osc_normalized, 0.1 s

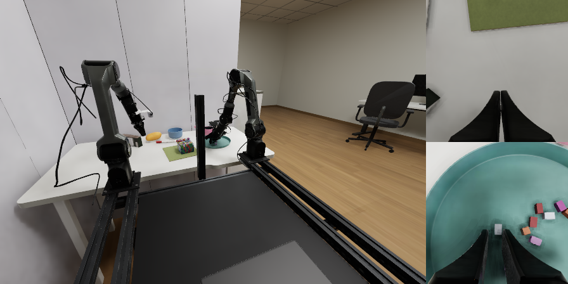R 323 -199 19, 54 19 -82, 30 -95 -3, 15. L 314 219 135, -1 -25 -97, -100 -5 2, 0. Camera -613 165 442, 85 -34 -39, -37 -93 0

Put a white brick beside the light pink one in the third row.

[0.000, -0.004, -0.002, 0.003, -0.024, -0.001, 0.72, 0.000, 0.000, 0.000, 0.000, 0.000, 0.000, 1.00]
